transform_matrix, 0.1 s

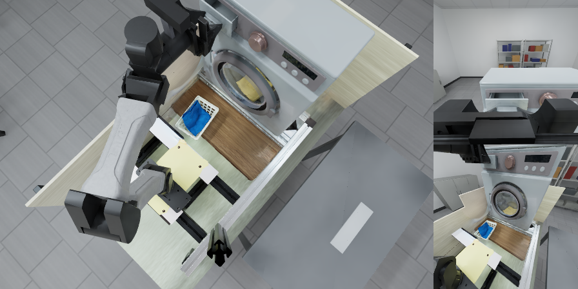R 376 123 427, 100 1 -1, 1 -100 0, 46. Camera 87 -161 928, 16 14 -98, 67 -74 0
matrix: 0.007 0.013 1.000 0.376 0.004 -1.000 0.013 0.123 1.000 0.004 -0.007 0.427; gripper: 0.046

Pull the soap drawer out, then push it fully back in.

matrix: 0.010 0.005 1.000 0.394 0.007 -1.000 0.005 0.122 1.000 0.007 -0.010 0.427; gripper: 0.033
